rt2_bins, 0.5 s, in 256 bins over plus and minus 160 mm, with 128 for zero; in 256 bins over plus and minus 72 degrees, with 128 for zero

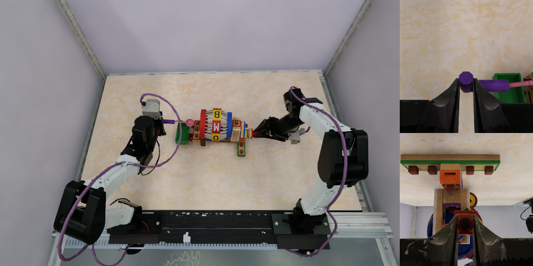R 325 -169 107, 4 51 -86, -100 6 -1, 17. L 374 221 154, 96 -8 -28, -8 -100 0, 16. Camera -157 25 959, 50 4 -87, 1 -100 -4

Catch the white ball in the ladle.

0 129 130 129 128 128 128 245 128 128 128 128 128 128 253
